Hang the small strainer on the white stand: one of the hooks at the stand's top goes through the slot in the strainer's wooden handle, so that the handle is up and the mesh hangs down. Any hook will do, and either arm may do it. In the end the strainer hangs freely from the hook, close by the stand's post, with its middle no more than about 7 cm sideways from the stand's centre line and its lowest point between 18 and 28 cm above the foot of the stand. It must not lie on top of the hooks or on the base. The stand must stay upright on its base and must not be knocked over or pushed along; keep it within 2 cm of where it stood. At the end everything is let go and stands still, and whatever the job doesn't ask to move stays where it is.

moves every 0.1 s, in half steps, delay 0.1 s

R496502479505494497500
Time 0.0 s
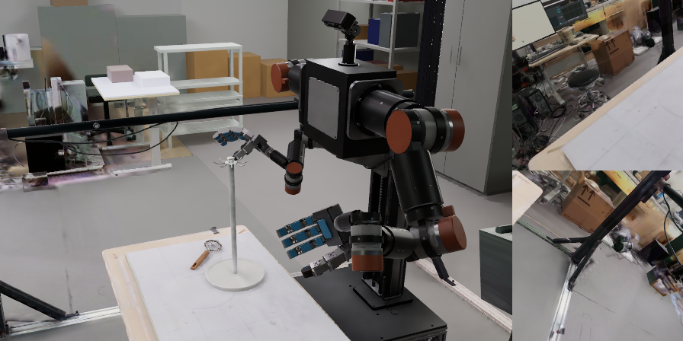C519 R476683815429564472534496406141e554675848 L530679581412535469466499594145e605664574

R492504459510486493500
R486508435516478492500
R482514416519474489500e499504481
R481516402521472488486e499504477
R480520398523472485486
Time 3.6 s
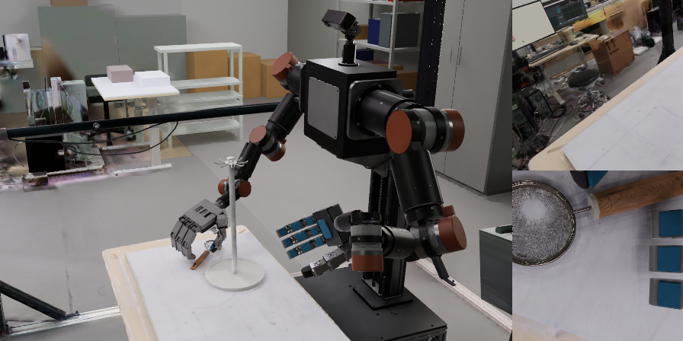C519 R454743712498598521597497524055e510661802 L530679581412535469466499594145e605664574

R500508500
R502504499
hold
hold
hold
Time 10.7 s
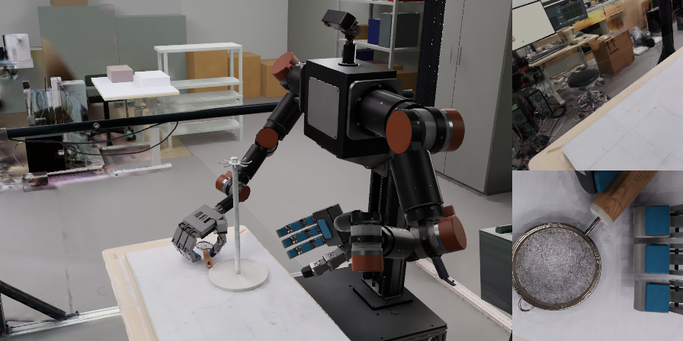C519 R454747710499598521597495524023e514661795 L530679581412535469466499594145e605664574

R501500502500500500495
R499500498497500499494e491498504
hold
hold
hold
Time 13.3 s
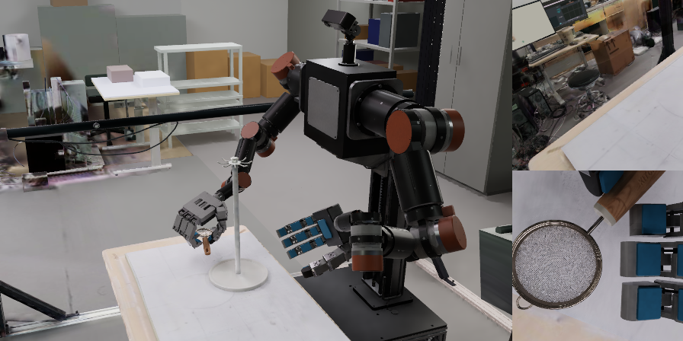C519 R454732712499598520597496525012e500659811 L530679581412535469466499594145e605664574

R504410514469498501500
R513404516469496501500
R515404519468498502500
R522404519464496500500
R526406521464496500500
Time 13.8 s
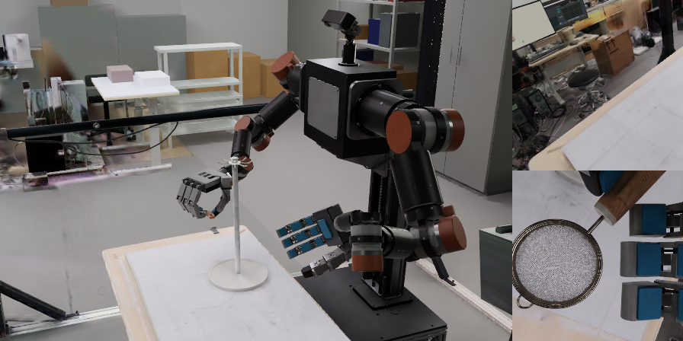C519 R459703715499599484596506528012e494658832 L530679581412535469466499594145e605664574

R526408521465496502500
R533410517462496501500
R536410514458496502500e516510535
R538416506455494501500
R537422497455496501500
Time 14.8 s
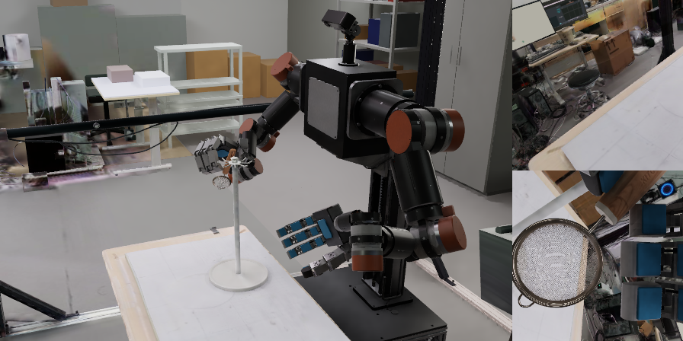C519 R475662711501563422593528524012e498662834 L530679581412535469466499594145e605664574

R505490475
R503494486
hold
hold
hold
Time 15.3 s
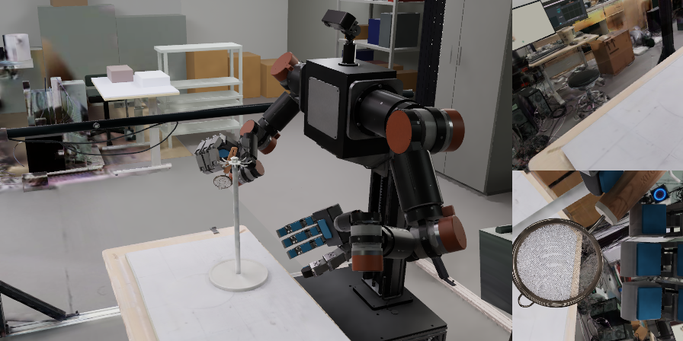C519 R476661708501562422593528523012e499662828 L530679581412535469466499594145e605664574

R501504490
R501506480
R502506477
R502508477
R502506484
R502504492
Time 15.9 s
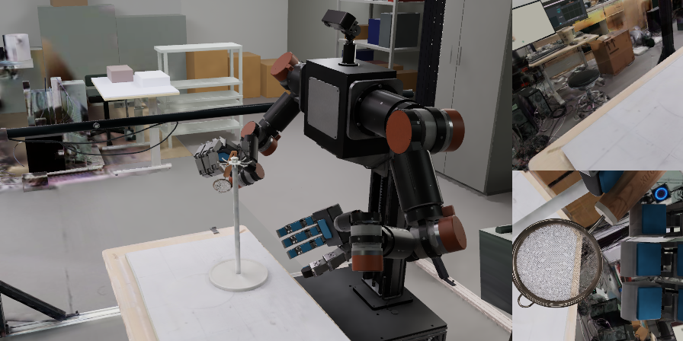C519 R476663702501562422593528523012e500662823 L530679581412535469466499594145e605664574

R502504492
R502504492
R502504492
R502504492
R501502494
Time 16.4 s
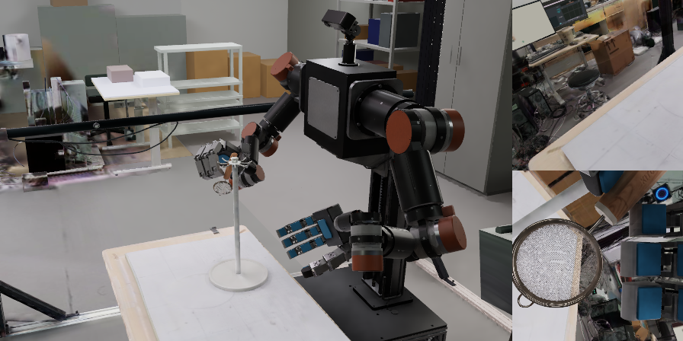C519 R476664700501562422593528523012e501663821 L530679581412535469466499594145e605664574

hold
hold
hold
R501500494
R502500489
R504502488
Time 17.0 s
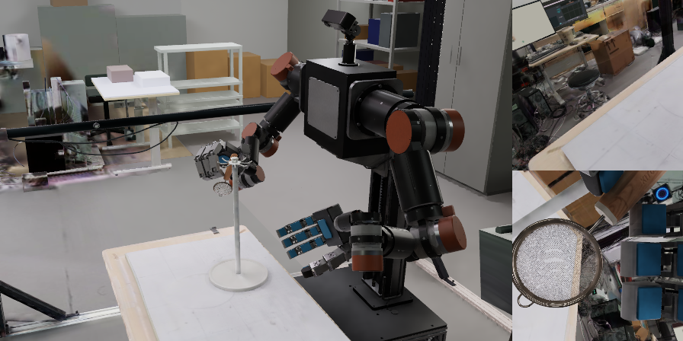C519 R477664699501562422593528523012e501663820 L530679581412535469466499594145e605664574

R502504489
R501506490
R500506493
R499506496
R499506498
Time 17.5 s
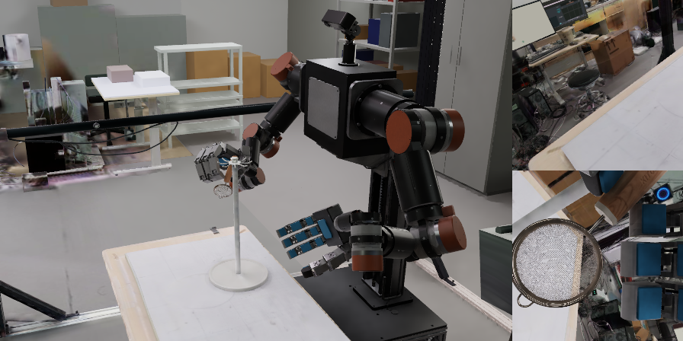C519 R477666697501562422593528523012e502663817 L530679581412535469466499594145e605664574

hold
hold
hold
hold
R500500500500500500517
R500500500500500500517
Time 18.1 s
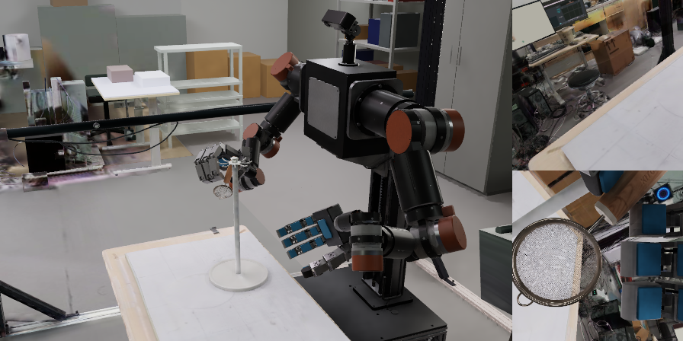C519 R477666696501562422593528523019e502663816 L530679581412535469466499594145e605664574

R500500500500500500507
hold
hold
hold
R501500502500500500533
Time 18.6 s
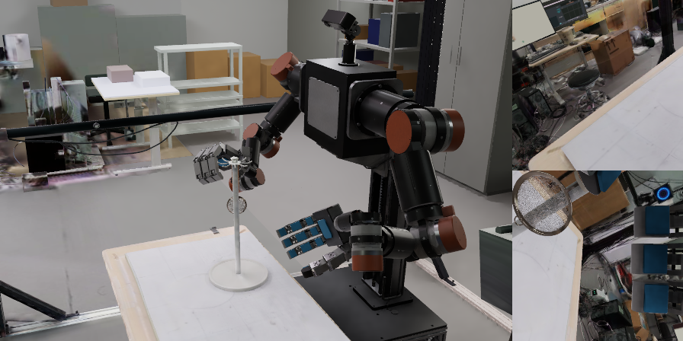C519 R477666696501562422593528523025e502663817 L530679581412535469466499594145e605664574

R501500504500500500533
R497500521500500500540
R497500538500500500536
R495500561500500500518
R493500579500500500505
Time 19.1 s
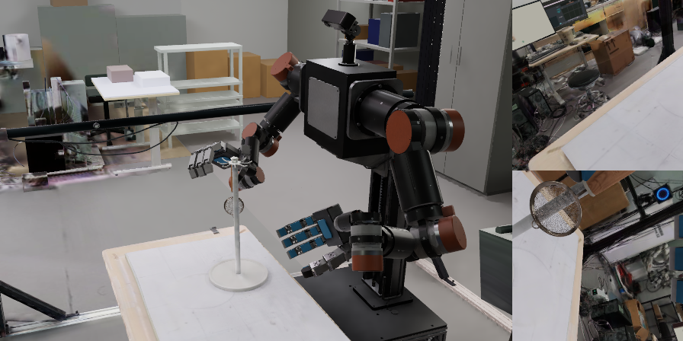C519 R476666705501562422593528524090e501663824 L530679581412535469466499594145e605664574

R492502570
R493502558
R494502542
R497502528
R499500513
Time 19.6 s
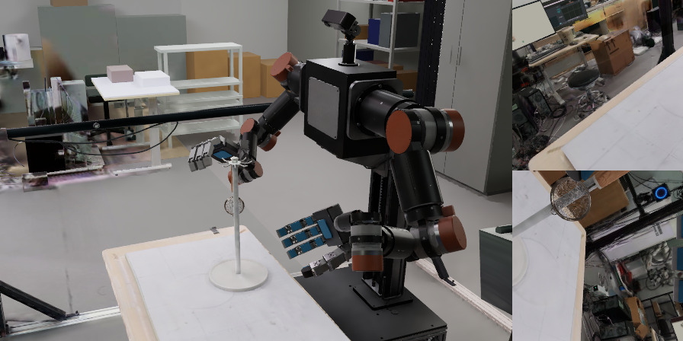C519 R475666718501562422593528523090e499662838 L530679581412535469466499594145e605664574

hold
hold
hold
hold
hold
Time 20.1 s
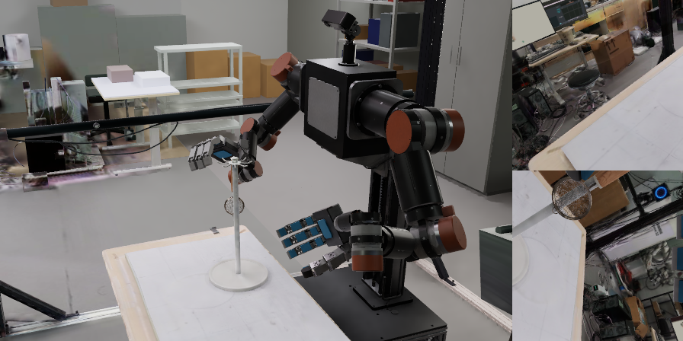C519 R475666719501562422593528523090e499662839 L530679581412535469466499594145e605664574

hold
hold
hold
hold
hold
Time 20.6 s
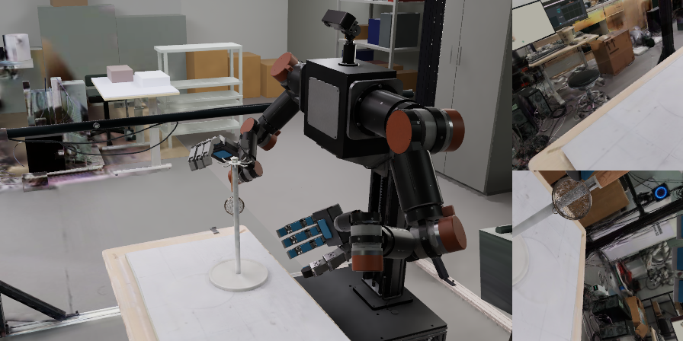C519 R475666719501562422593528523090e499662839 L530679581412535469466499594145e605664574

hold
hold
hold
hold
hold
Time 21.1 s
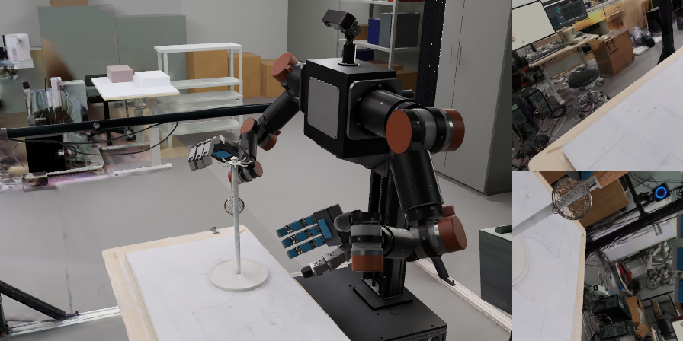C519 R475666719501562422593528523090e499662839 L530679581412535469466499594145e605664574

done
